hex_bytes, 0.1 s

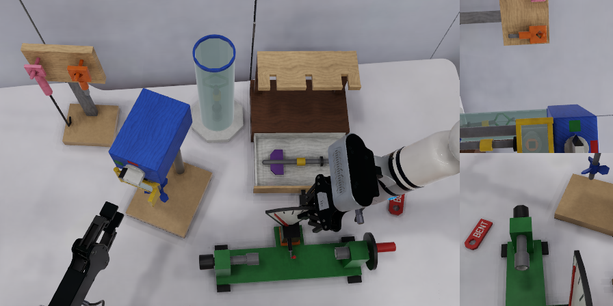R 123 787 232, -54 84 -4, -6 1 100, 5. L -163 659 186, 38 0 93, -1 -100 0, 30. Camera 914, 0 92 39, 100 0 0

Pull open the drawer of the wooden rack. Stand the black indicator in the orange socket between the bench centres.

7F98018078008008009937FB7FB82A800800800701
